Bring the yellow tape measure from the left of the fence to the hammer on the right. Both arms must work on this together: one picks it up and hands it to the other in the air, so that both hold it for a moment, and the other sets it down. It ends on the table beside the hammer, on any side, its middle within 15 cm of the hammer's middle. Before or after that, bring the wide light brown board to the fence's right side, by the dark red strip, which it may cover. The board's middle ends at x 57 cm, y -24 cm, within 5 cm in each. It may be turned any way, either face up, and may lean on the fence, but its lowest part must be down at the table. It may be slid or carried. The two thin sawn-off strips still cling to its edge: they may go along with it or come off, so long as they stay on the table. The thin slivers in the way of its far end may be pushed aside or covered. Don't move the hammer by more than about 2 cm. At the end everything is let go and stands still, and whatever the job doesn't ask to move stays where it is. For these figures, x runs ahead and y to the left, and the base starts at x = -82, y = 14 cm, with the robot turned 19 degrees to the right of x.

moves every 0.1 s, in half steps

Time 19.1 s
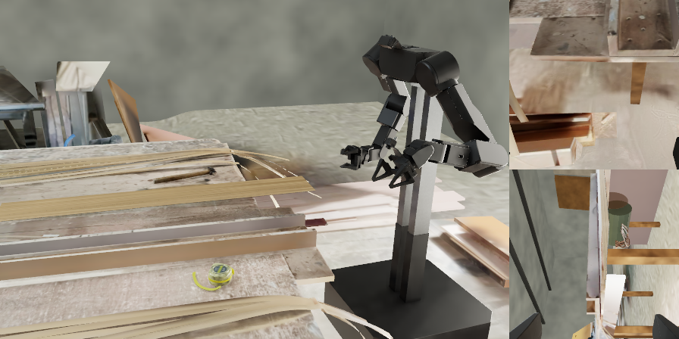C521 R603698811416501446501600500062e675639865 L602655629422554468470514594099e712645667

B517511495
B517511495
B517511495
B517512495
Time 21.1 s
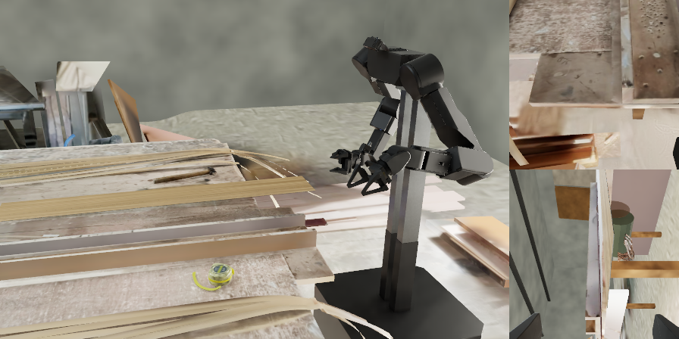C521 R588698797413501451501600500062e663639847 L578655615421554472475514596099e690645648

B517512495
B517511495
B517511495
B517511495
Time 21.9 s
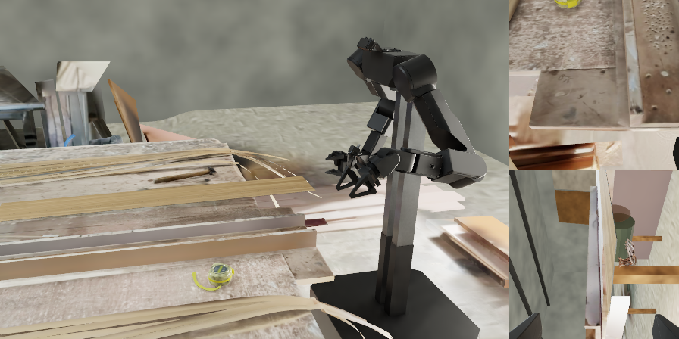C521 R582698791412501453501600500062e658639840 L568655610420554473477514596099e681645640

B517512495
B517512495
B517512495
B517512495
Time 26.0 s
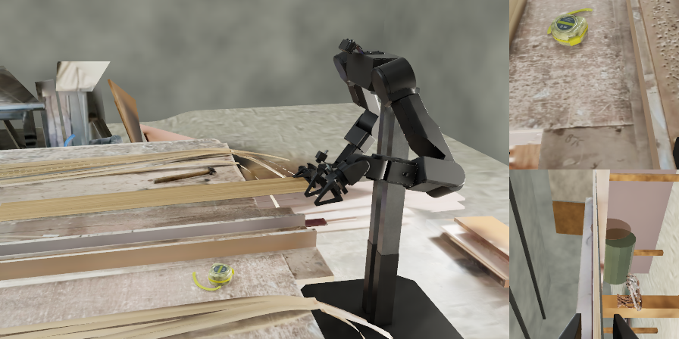C521 R543704767410501457501600501010e631651814 L541655597419554478483514597099e655645621

R495498493500500502483
R495498495
R495500495
R494500497
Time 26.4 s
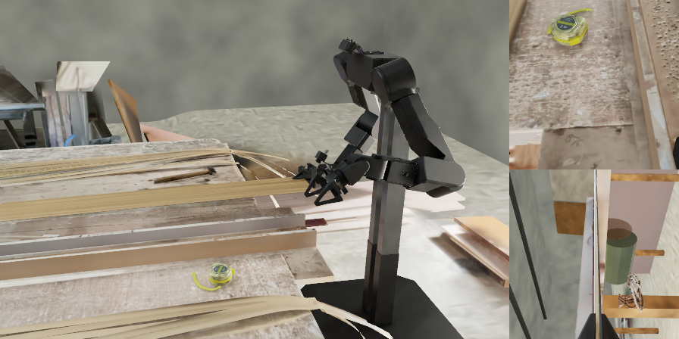C521 R543704766410500457500600501002e631652813 L541655597419554478483514597099e655645621

R496498499
R498494502500500502499
R500486500497500506499
R500480502496500510499
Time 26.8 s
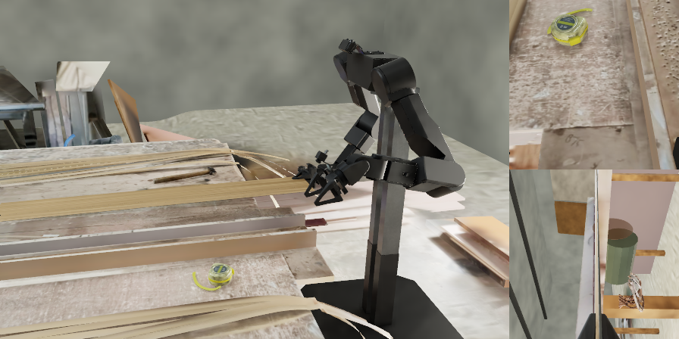C521 R543703766410499457499600500002e631652813 L541655597419554478483514597099e655645621

R500472502494500511499
R496468499494502513499
R496466499494502513499
R496468499492502513499
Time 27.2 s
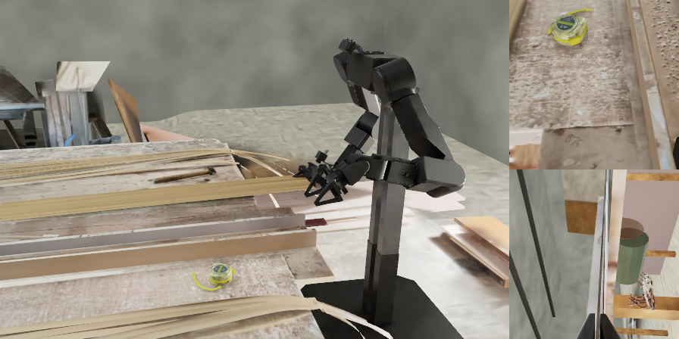C521 R544701766410495457495600498003e631652813 L541655597419554478483514597099e655645621

R495468503494500513498
R492466501494500513498
R490466500494502511498
R488468500494502509498
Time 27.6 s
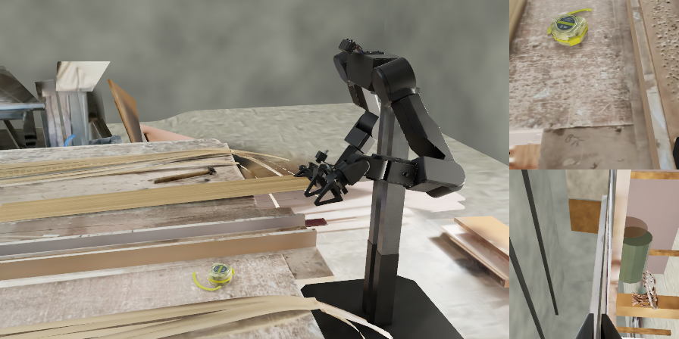C521 R545701766410493457493600498004e631652813 L541655597419554478483514597099e655645621

R488468498494502509497
R488468498494502511497
R488468498494502511497
R488468498494502509497
R488472498497500508497
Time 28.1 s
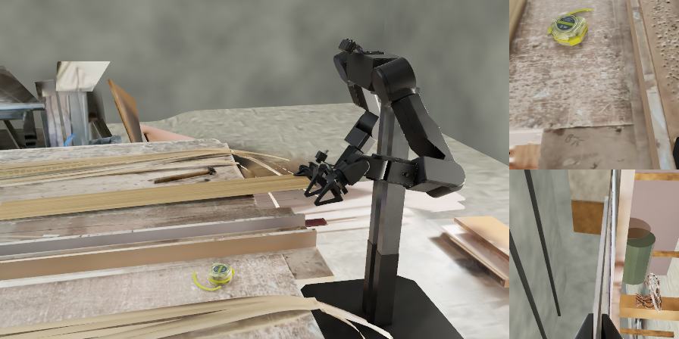C521 R544699766410491457492600496005e631652813 L541655597419554478483514597099e655645621

R490476498497500508497
R494484501
R493492503
R495496503
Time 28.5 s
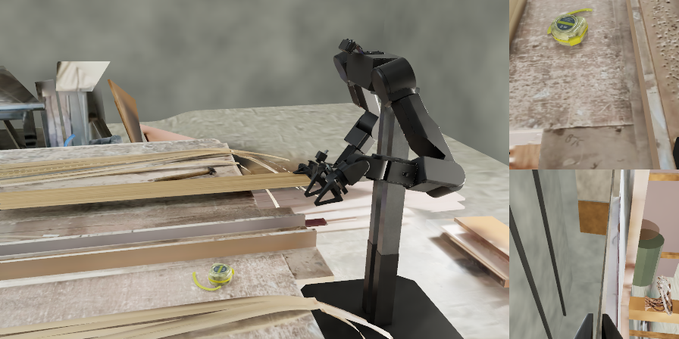C521 R543697765410488457490599495005e631652812 L541655597419554478483514597099e655645621

hold
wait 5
B504505500
B507509500
B510513500
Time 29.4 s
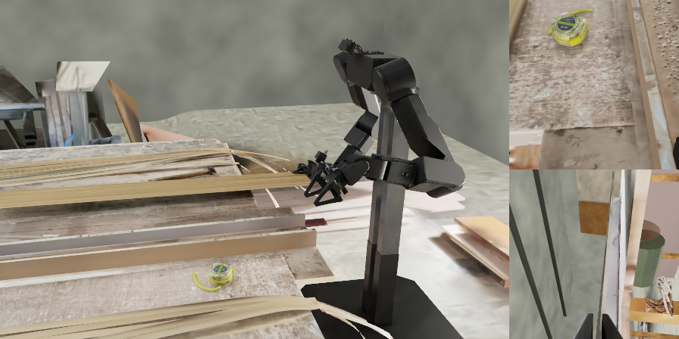C521 R543697765410488458489599495005e631652812 L541655596419554478483514597099e655645620

B511516500
B512517500
B512517500
B512517500
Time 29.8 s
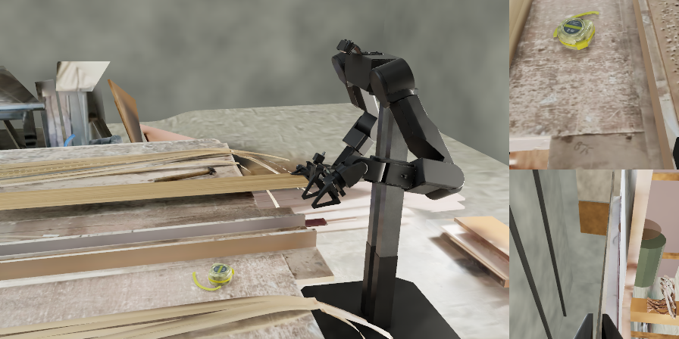C521 R540697761410488458489599495005e628652808 L538655592419554478483514597099e653645616

B512517500
B512516500
B512516500
B512516500
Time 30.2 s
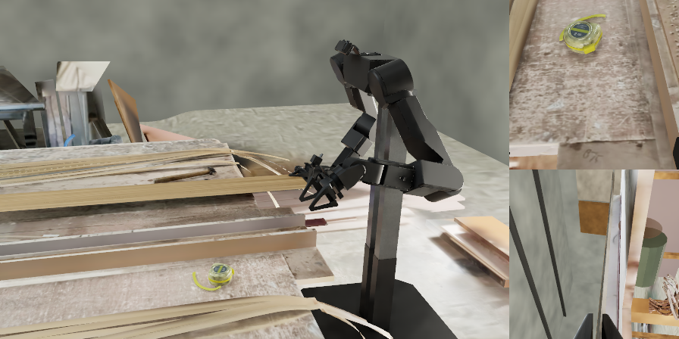C521 R538697757410488458489599495005e626652804 L536655588419554478483514597099e651645612

B512517500
B512517500
B512517500
B512517500
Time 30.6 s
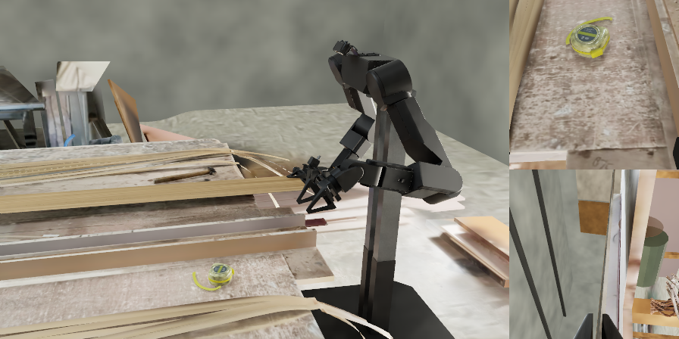C521 R536697752410488458489599495005e624652799 L534655583419554478483514597099e648645608

B512517500
B512517500
B512517500
B512516500
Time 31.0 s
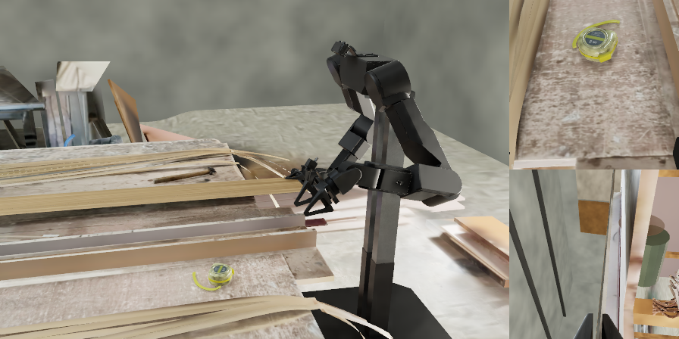C521 R533697748410488458489599495005e621652795 L531655579419554478483514597099e646645603

B512516500
B512516500
B512517500
B512517500
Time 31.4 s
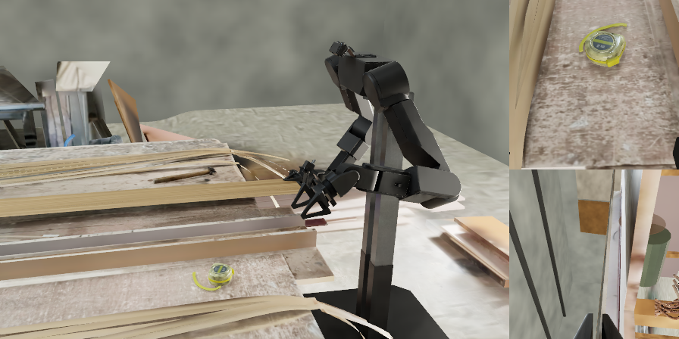C521 R531697744410488458489599495005e619652790 L529655575419554478483514597099e643645599

B512517500
B512517500
B512517500
B512516500
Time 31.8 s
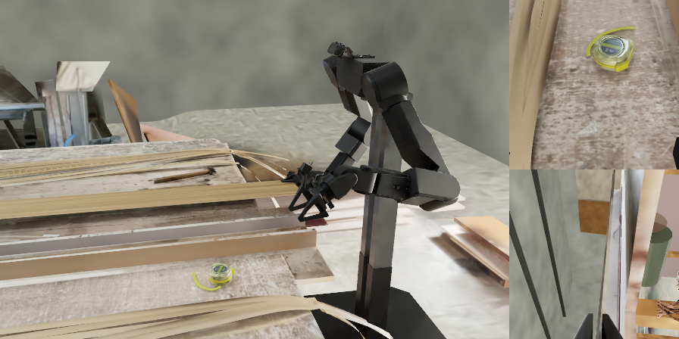C521 R529697739410488458489599495005e617652786 L527655570419554478483514597099e641645595

B509513500
B506509500
B503505500
hold
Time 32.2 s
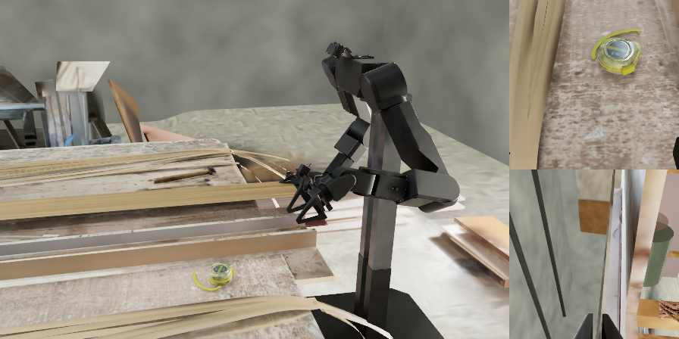C521 R527697737410488458489599495005e615652784 L526655568419554478483514597099e640645592

hold
hold
R496500489 L494504499500502498500
R491502480 L486508498501504496500
R479500454 L466520495504508490500
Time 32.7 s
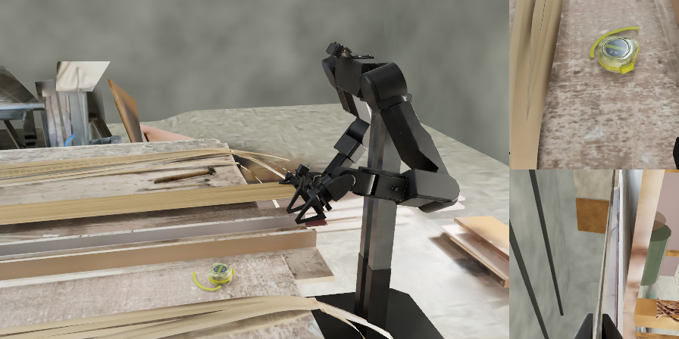C521 R526698735410490457490599496005e615653782 L524656568420556480485514598099e638645590

R468498432498498502496 L449530490506510489500
R459496416 L437536486506512487500
R457494412497498504496 L438544484507514483500
R458494408496496501496 L436546484507514481500
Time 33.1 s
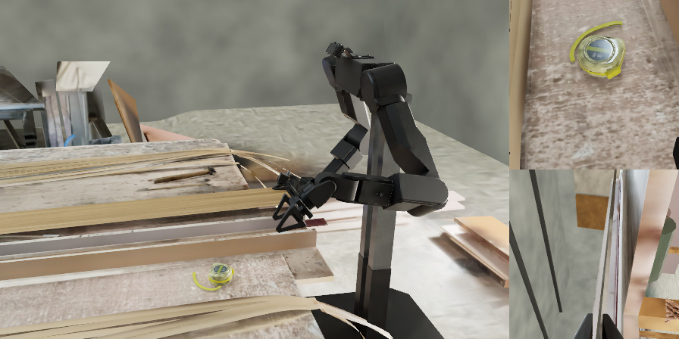C521 R518698720411489456489599496005e611659773 L512662567424564490497511599099e626643582

R460498408 L436544480505512481500
R462502407 L436546482505512483500
R463504403496496499496 L436546482507512483500
R472516421499496494496 L438550482507510481500
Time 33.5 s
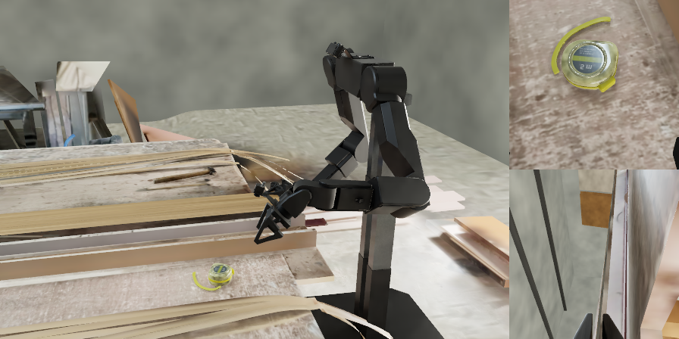C521 R509696703412487455488599495005e605664762 L499670566431572501509508599099e610641575

R482528438504496488496 L438548480507510481500
R499540465506498485496 L442552483507510483500
R507544483507500483496 L444554481506508485500
R510540489506498485496 L452556484505506485500
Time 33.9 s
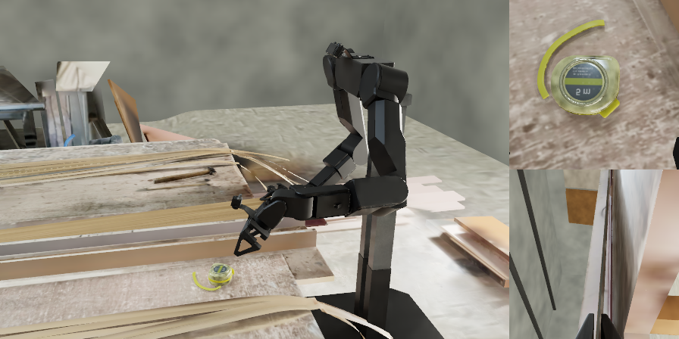C521 R506700698411494454495600498003e602666758 L488678564439579509519503598099e594638572

R510536489506498485500 L454556484504504486500
R510532489504498488500 L466544495506502491500
R513530492504498490500 L480538499504500490500
R513530492504498490499 L494524501
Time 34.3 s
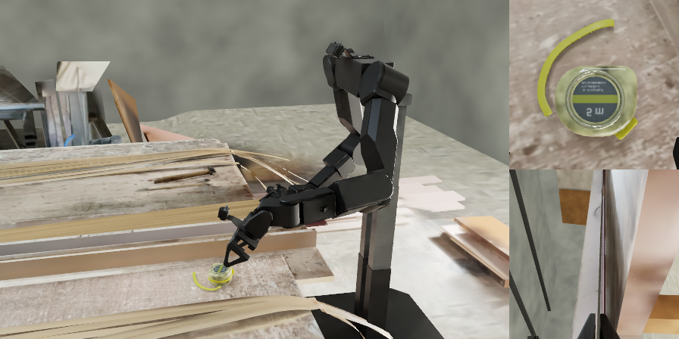C521 R506701698411497454497600500002e602666758 L482684562444582512521501598099e584635572

R513530492504498490499 L496510501
R513530492504500490499 L495504503
R513528492504500490499 L495504503
R515528492502498490499 L495504503
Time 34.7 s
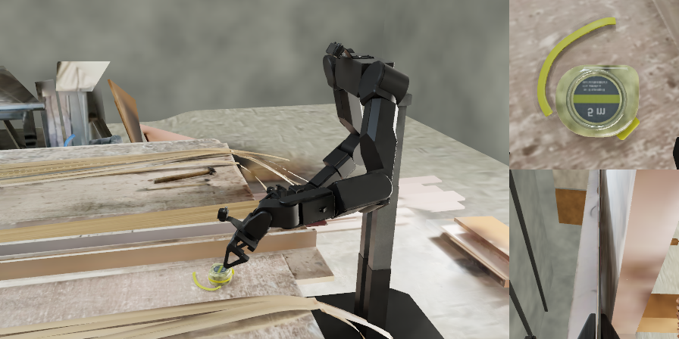C521 R506702698411499454498600500002e602666758 L482684562444582512521500598099e584635572

R515522494501498494499 L495504503
R513522496501498494499 L497504504
R512520498 L499504504
R511514498
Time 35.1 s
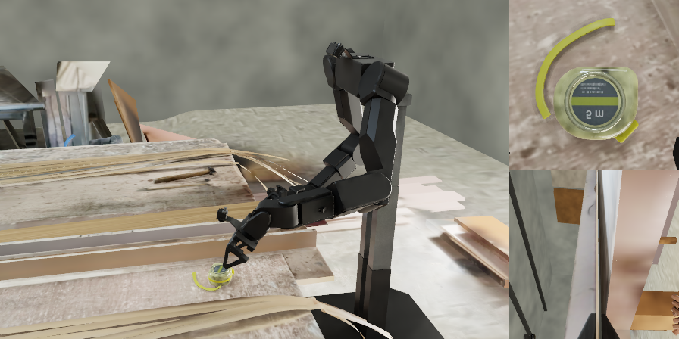C521 R506703697412500453499600500002e603666758 L482685562444582512521500598099e583636572

R508512499
R504508499
R504508499
R504506501
R504506501
R502504500
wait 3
R500502502502500500529 L496508501
R500502502502502500529 L493514503
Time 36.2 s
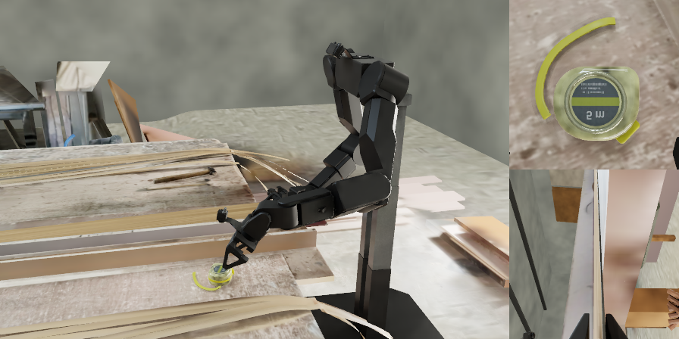C521 R507704697412500453500600501017e603666758 L481686562444582512521501598099e582636573

R498500502500502500521 L483530507
R498496502 L474540508
R507496507 L472546510
R516496513 L475546506
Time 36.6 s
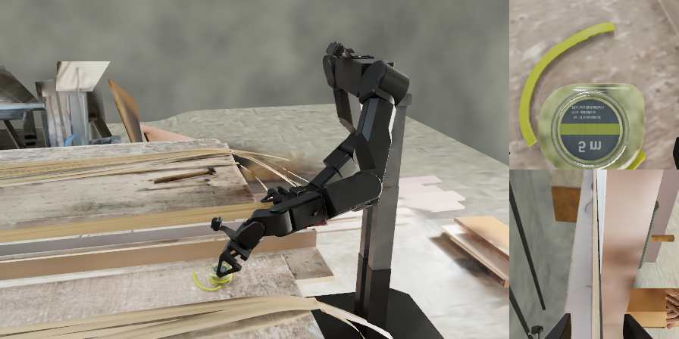C521 R507704697412500453500600501029e602666758 L477693564444582512522501598099e577636575

R544498527 L479538503
R567498539 L484530499
R573498548 L490518498
R568498554 L494512499
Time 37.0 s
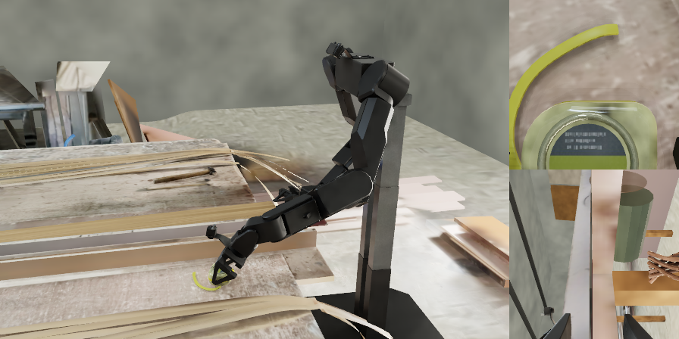C521 R521705701412501452501600500029e612663761 L474699565444582512521500598099e571635577

R543492545 L494504499500500500494
R527492533 L494498499500500502494
R507488521 L496496497500500502490
R497490518 L498496498500500500494
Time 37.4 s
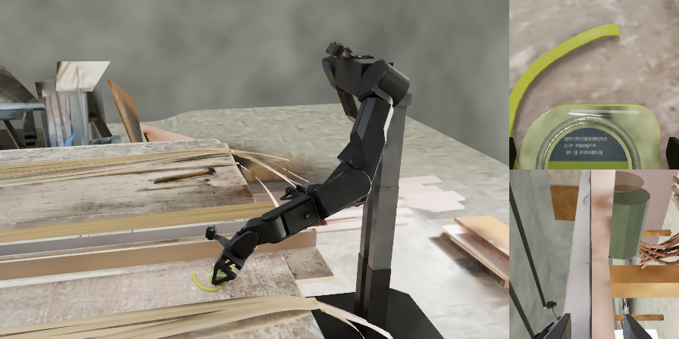C521 R526705704412501452502600500029e617660764 L473700565444582512521500598089e570635577

R495492515 L498496498500498500490
R495492515 L496496497500498500493
R495492515 L496496499502500502460
R495492515 L496496499502500502460
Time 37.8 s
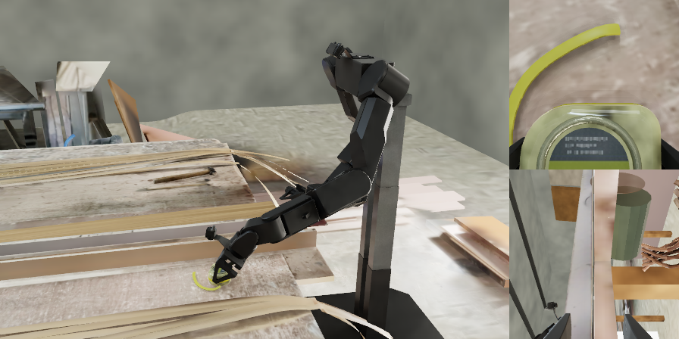C521 R526704705412501453501600500029e617660764 L473700565444582512521500598073e570635577

R498494512 L498498498500500500460
R501498506 L498498500500500500460
L498496500500500500460
L498496500
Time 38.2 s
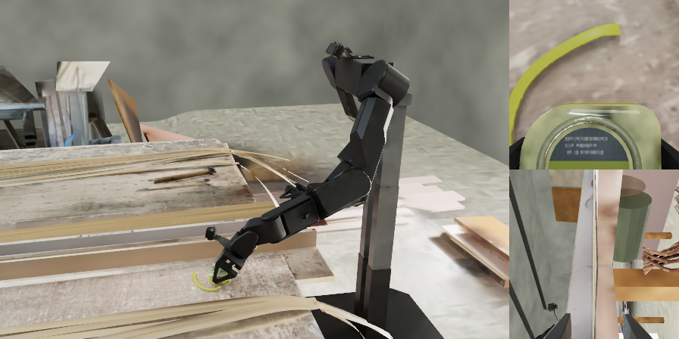C521 R526704706412501453501600500029e617660765 L473700565444582512521500598073e570635577

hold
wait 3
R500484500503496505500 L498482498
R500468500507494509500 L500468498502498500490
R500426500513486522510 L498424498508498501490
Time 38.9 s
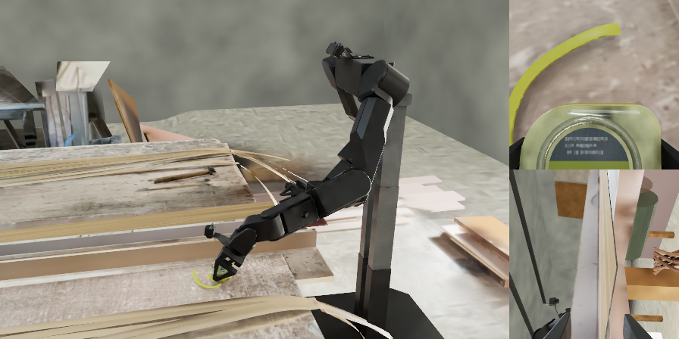C521 R526699706413498450496600504031e618659767 L473697566447584514521497598073e570635577

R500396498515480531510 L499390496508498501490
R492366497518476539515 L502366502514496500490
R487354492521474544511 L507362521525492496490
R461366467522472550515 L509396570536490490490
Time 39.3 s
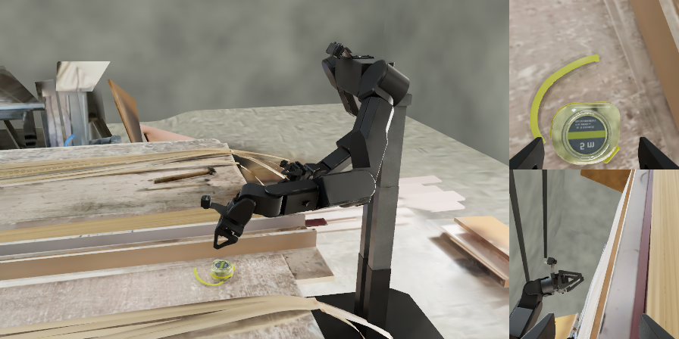C521 R526677704426487434469594516049e617656775 L474671568451584524513480597046e573636576

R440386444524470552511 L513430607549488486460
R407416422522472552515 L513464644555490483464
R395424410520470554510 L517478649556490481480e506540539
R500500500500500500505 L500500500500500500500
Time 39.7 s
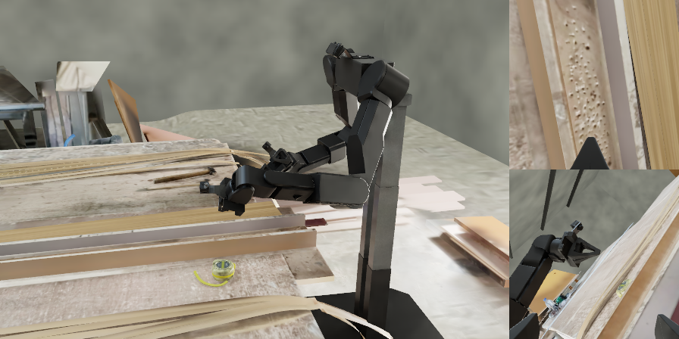C521 R512661693445477419438575521065e599661775 L474662592457574552499442582000e571643584

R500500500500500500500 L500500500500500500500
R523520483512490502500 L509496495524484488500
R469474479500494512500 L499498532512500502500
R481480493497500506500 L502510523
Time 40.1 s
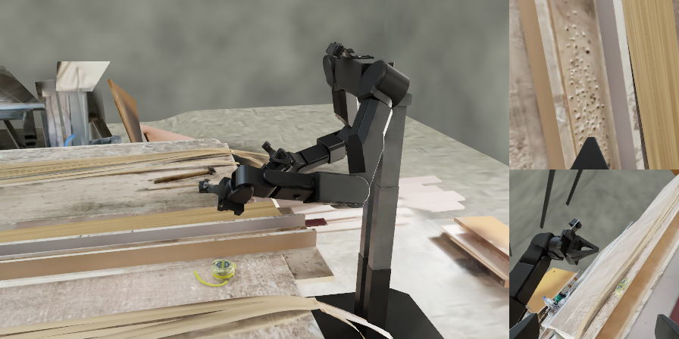C521 R512661693446477419437575521065e598661776 L474661592456573552499441581000e571642583

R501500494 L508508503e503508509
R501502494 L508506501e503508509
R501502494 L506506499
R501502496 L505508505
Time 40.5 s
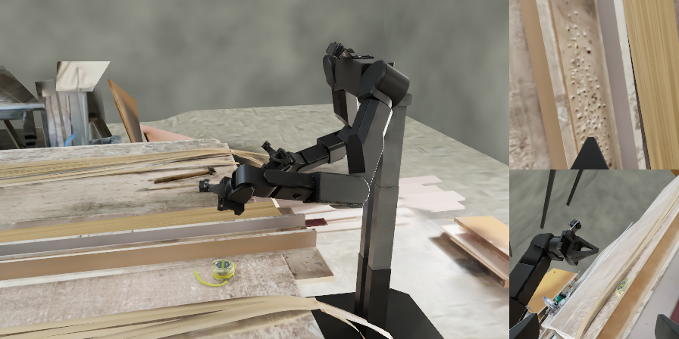C521 R512661693446477419437575521065e598661776 L474661591455573551499442582000e571642583

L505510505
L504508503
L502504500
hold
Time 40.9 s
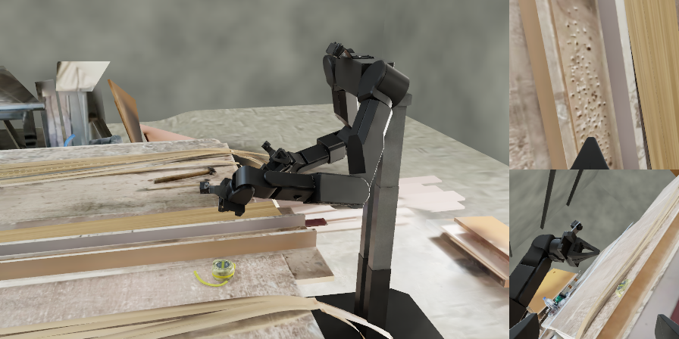C521 R512660693446477419437575521065e598661776 L474662592456574552499442582000e572643583

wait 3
L505504493494502501514
L510508485487504504513
L524518465472508510540e540472452
L533524447459510514539e557460436
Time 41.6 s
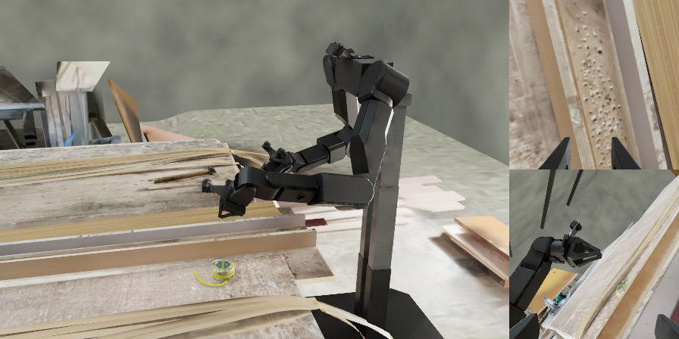C521 R512661693446477419437575521065e598661776 L475664591453575547505449586024e574642582

L550536427449514512540
L545540430449516516540
L545562446455516513540
L543574448458512512528
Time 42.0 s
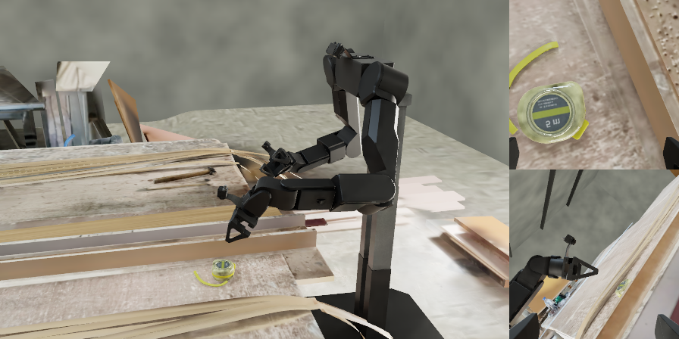C521 R512661693446477419437575521065e598661776 L483674576445581520520489597091e587637572

L532560465473508504512
L524544477486504500500
L507518483494500501500
L508510485
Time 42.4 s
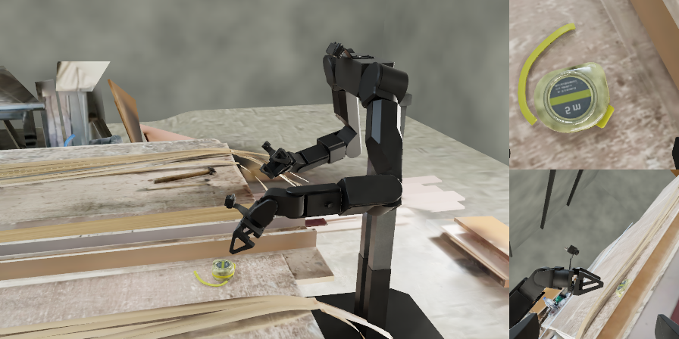C521 R512661693446477419437575521065e598661776 L486680573443581514523500597098e591637572

L506508487
L506508487
L506508487
L506504491
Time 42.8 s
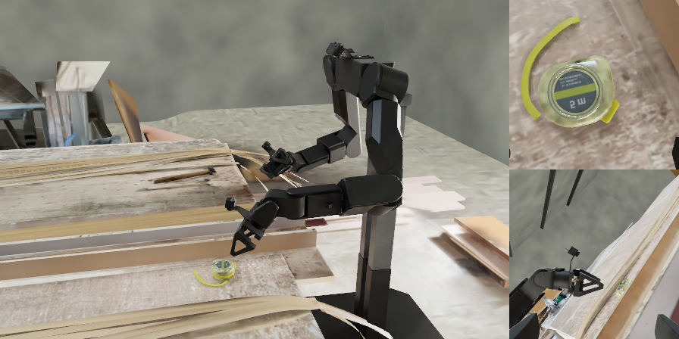C521 R512661693446477419437575521065e598661776 L487681572444582513523500597098e591636571

hold
hold
hold
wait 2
L496506499500494500500
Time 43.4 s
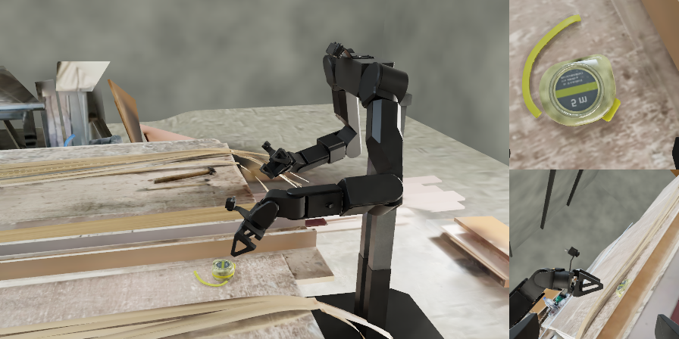C521 R512661693446477419437575521065e598661776 L487681572444582513523499597098e591636571

L494510497498488500500
L486528500498474500500
L475540506500462502500
L464550525504478503500
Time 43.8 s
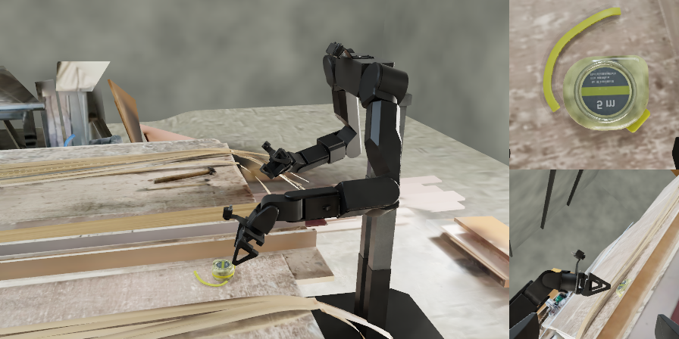C521 R512661692446477419437575521065e598661776 L485687569443582501502501600098e589640575

L458550522502494502500
L464548498
L460534496
L466526499
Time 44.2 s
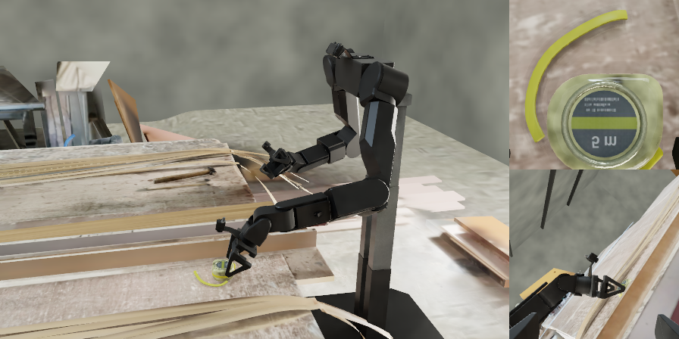C521 R512661692446477419437575521065e598661776 L479696569443582499499501600098e583643579

L472526510
L476516508
L481506505
L483496505500500502495
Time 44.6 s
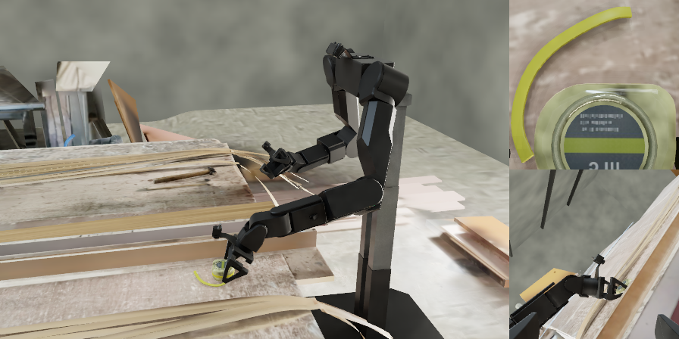C521 R512661692446477419437575521065e598661776 L478701569444583499499500600098e580643580

L485492508499502504495
L484492510499502504490
L485492508500502502493
L485494508500500502490
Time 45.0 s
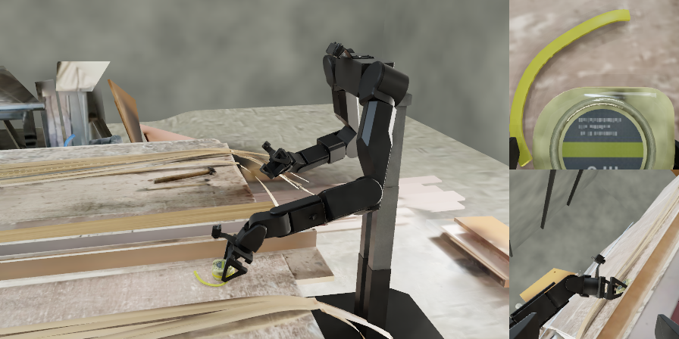C521 R512661692446477419437575521065e598661776 L477701569444583499499500600087e579643580

L487492506500500502494
L493496503500502502460
L498496500500500502460
L499498496500498500460
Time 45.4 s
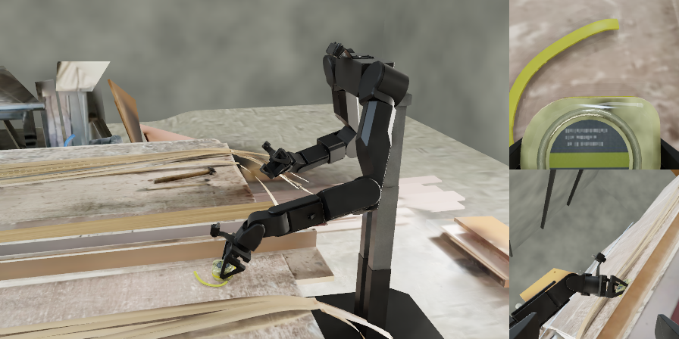C521 R512661692446477419437575521065e598661776 L476700570443582500500500600073e579643580

L498498498500500500460
L498498498500500500460
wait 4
R488494488503496507500 L498482500
R477490478506492511500 L498466498
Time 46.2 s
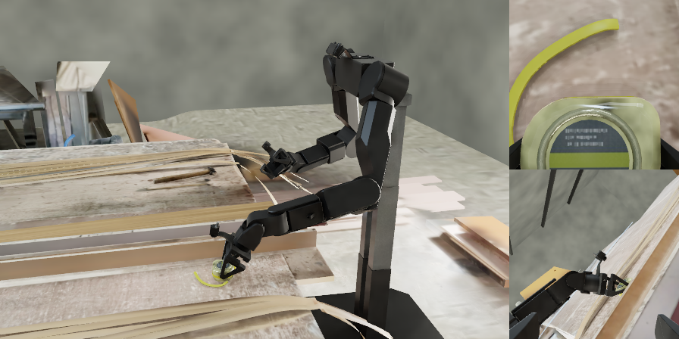C521 R511660691447477418436574521065e595661775 L476700570445584500500500600073e578642580

R443480450514484525509 L500428500506500501490
R416470430521478536509 L496386497512500504490
R399462419520478540513 L495358503515498504490
R403466422520478540509 L497352522524496500490
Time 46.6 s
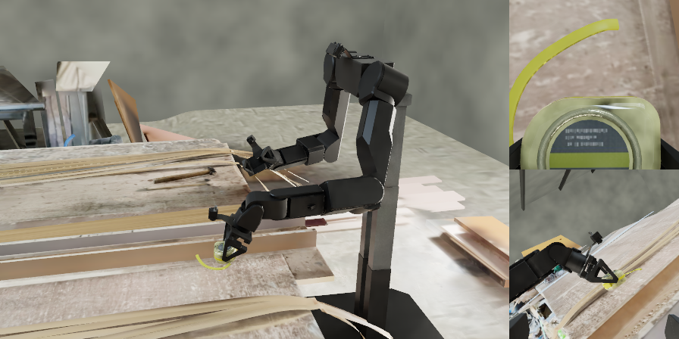C521 R497653677467478408416552518079e573663770 L478683572451587509497488599073e579641578

R430484443516484525508 L493372572540496500490
R449496466512490514500 L492396602551494498490
R480506489507494505500 L498432627558494493490
R490514496 L497452641560496492490
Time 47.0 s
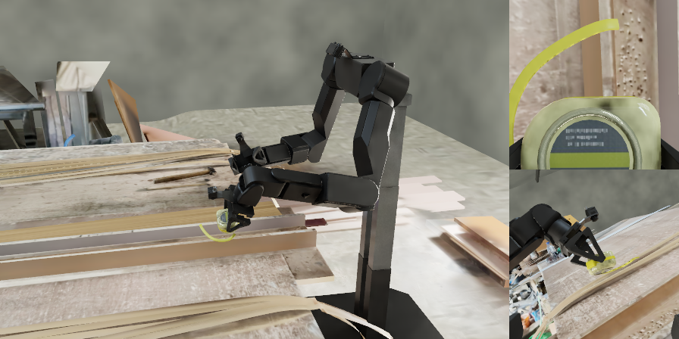C521 R490651670476481405411542514084e558661765 L480667590457582537486454587073e577644583

R494504501 L500452636560494492490e485520530
R496500501 L504450626558494491490e493514521
R496500501 L514460616549498488490
R496500501 L512456626558494489490
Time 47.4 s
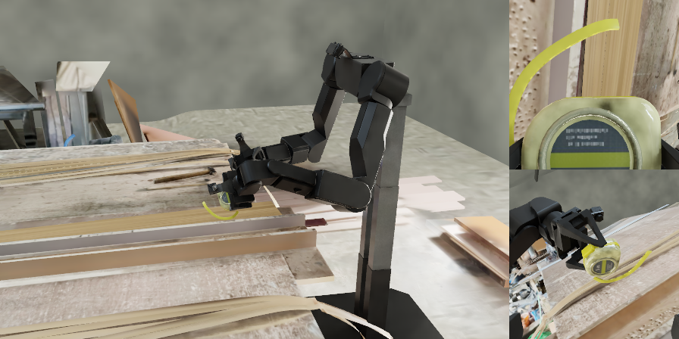C521 R490652670476481405411542514084e558661765 L480659614461565565473424559073e574649591

R496500501 L512460642562494490490e494538562
L516462636560496489490e503534557
L522474613549498486490
L517468610553496488490
